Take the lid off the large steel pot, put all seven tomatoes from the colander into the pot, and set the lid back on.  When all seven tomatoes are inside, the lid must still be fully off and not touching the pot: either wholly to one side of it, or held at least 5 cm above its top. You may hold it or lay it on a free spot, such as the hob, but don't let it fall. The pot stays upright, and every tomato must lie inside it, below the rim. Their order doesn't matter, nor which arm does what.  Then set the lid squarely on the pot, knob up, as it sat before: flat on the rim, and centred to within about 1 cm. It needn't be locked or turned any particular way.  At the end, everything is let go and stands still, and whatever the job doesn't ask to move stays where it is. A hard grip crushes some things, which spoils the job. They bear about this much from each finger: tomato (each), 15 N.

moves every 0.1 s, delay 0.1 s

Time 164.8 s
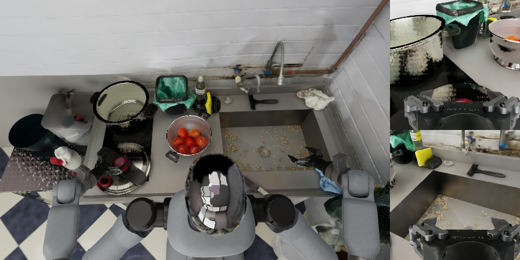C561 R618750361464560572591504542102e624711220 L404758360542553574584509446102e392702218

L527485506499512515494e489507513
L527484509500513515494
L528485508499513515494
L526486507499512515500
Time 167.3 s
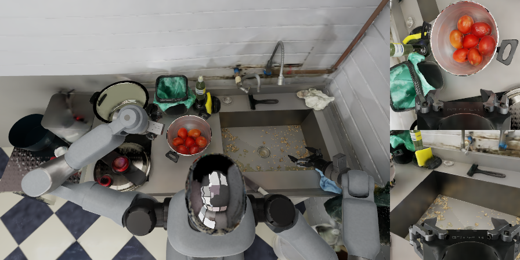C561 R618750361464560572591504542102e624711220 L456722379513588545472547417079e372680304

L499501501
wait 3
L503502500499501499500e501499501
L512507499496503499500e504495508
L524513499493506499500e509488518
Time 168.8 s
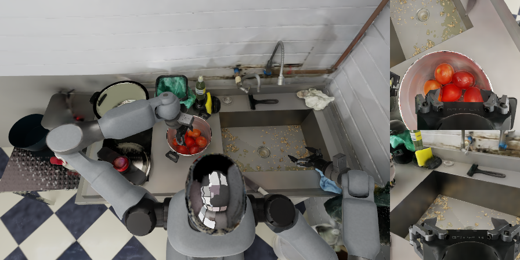C561 R618750361464560572591504542102e624711220 L492746374526597503462513408079e394659331

L525534511491491503500e551474527
L519532517494490503500e550477521
L513529522497490504500e547480516
L508525523500490504500e542484512
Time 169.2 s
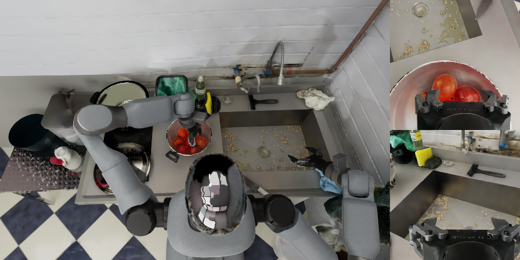C561 R618750361464560572591504542102e624711220 L502761378523597493474500403079e415649342

L505519523501491503500e535488508
L502513518501494503500e526491505
L501506513502496502500e516495502
L501501506e506497500
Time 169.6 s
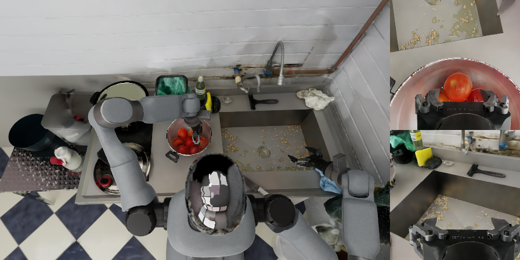C561 R618750361464560572591504542102e624711220 L504768385519598496485499401079e428645346

hold
hold
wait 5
L500505499
L500509498
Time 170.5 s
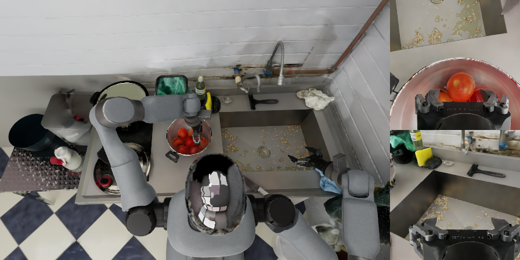C561 R618750361464560572591504542102e624711220 L504768387519598498486500401079e429644346

L501512496
L502512497e513497502
L502512498e515496502
L500511500
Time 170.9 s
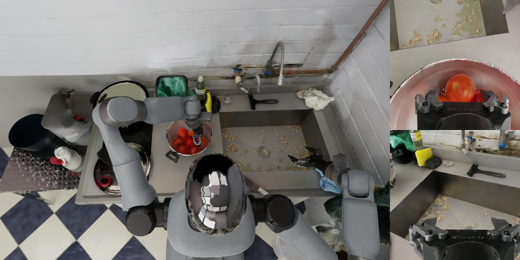C561 R618750361464560572591504542102e624711220 L505773386519598497486500401079e432645347

L501511500
L502512498
L502512498499500500495
L502512498499500500495
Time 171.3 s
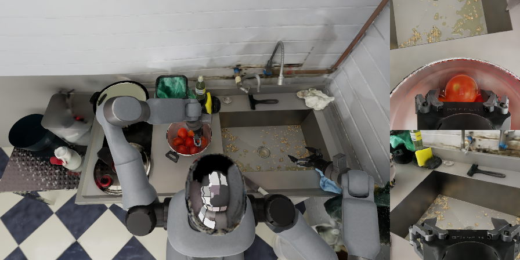C561 R618750361464560572591504542102e624711220 L506777386518598497486500401078e434646348

L501507499500500500493e506500502
L501503499500501500493e505498500
L500500500500501500493
L500500500500500500493
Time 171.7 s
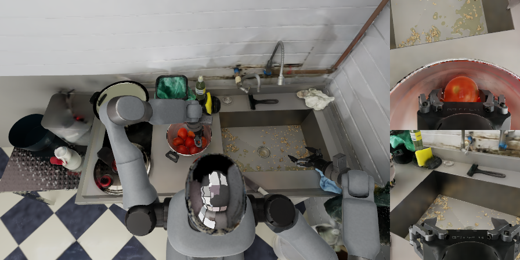C561 R618750361464560572591504542102e624711220 L506779386518598497486500401069e436646349

L499500500500500500493
L499501499500500500493
L500500500500500500493
L500500501500500500493
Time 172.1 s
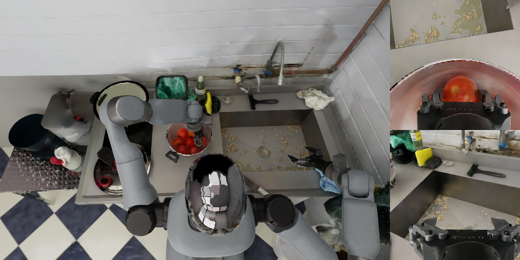C561 R618750361464560572591504542102e624711220 L506779386518598497486500401062e436646349

L500500501500500500493
L500500501500500500493
L500500500500500500506
hold
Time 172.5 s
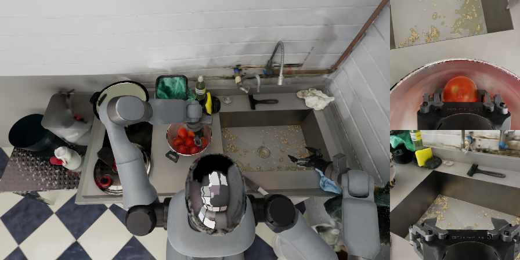C561 R618750361464560572591504542102e624711220 L506779386518598497486500401060e436646349

L500485503
L500470507
L500452510502500500500
L501444508503500501500
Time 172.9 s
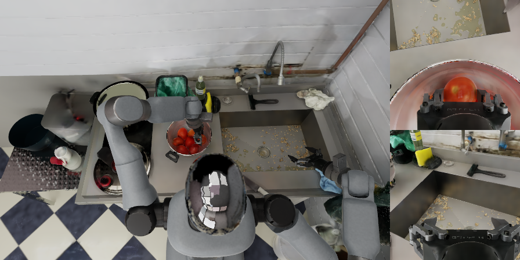C561 R618750361464560572591504542102e624711220 L506772387518598497485499401060e436642346

L500440505503499503500
L499441503504499504500e512466468
L490444507504500504500e510468467
L479447511504500505500
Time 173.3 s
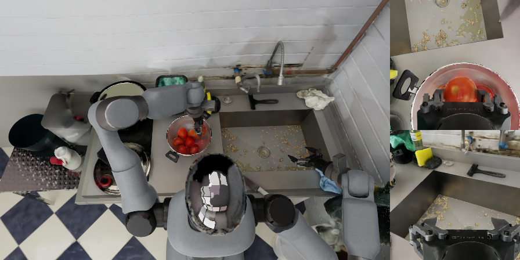C561 R618750361464560572591504542102e624711220 L504748389513599501486503401060e436630335

L467455518505499505500
L464460520505500504500
L458465521504499504500
L458466521504499504500
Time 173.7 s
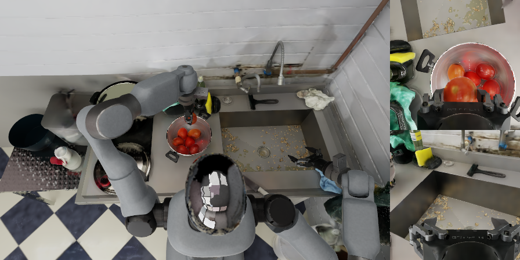C561 R618750361464560572591504542102e624711220 L490731396506600507485508401060e435623324

L457466521504499504500
L457466521504499504500
L457465522504499504500
L458465522504499504500
